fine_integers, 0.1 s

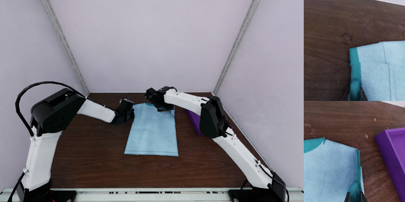R 472 -115 70, 58 -42 -70, -21 -90 38, 12. L 478 169 17, 81 2 -59, 12 -98 13, 11. Camera -79 3 575, 78 0 -63, 0 -100 0
47152,-11477,7021,25491,-1007,8981,1214,47849,16851,1703,27340,2536,14020,1149

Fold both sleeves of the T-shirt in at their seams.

47713,-10518,6245,25629,-1482,9705,3558,47855,16847,1700,27336,2538,14023,0
